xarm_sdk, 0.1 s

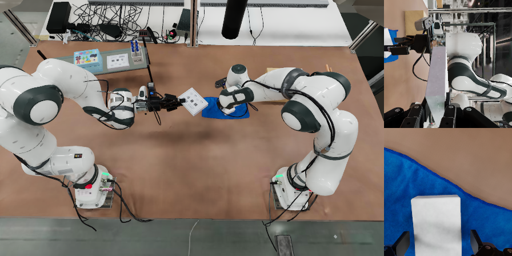R 449 -218 39, 2 -4 -100, 45 -89 4, 88. L 331 55 265, 9 -100 0, 0 0 100, 25. Camera -204 25 1159, 40 -2 -91, 1 -100 2
right.set_servo_cartesian([448.8, -217.6, 38.9, 177.7, -0.1, 26.7])
right.set_gripper_position(840)
left.set_servo_cartesian([331.0, 55.1, 264.9, 89.9, 0.1, 5.0])
left.set_gripper_position(235)

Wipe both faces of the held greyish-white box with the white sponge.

right.set_servo_cartesian([449.1, -213.2, 33.4, 179.9, 0.3, 27.2])
right.set_gripper_position(847)
left.set_servo_cartesian([330.9, 55.1, 265.0, 89.8, 0.2, 5.0])
left.set_gripper_position(1)
